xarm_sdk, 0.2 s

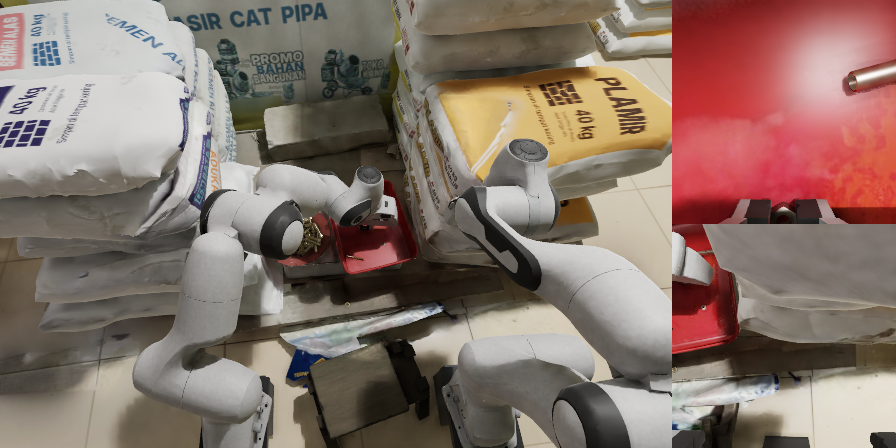R 332 -319 423, 1 2 -100, 2 -100 -2, 78. L 519 -65 115, 0 0 -100, -13 -99 0, 12. Camera -152 43 1302, 50 -1 -87, -5 -100 -2
right.set_servo_cartesian([332.0, -318.7, 422.6, -178.9, -0.5, 0.9])
right.set_gripper_position(846)
left.set_servo_cartesian([518.5, -64.6, 114.8, 180.0, 0.1, -7.7])
left.set_gripper_position(128)

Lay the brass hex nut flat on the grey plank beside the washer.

left.set_servo_cartesian([517.5, -63.8, 136.4, 180.0, 0.2, -7.7])
left.set_gripper_position(92)
